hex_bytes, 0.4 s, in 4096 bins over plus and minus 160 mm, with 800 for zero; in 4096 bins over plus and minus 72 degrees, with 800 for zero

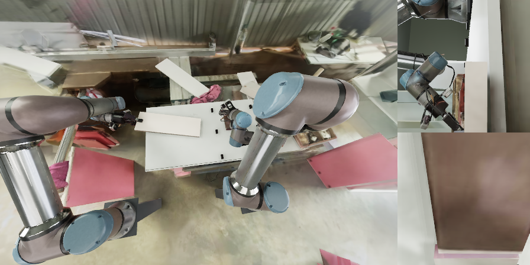R 266 743 535, -2 71 70, -100 3 -6, 62. L -327 746 418, 99 1 -13, -1 100 0, 16. Camera 781, 7 90 42, 100 -8 0

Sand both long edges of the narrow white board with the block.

6EC7F46EC8008008000028037FC7B67FF804801809
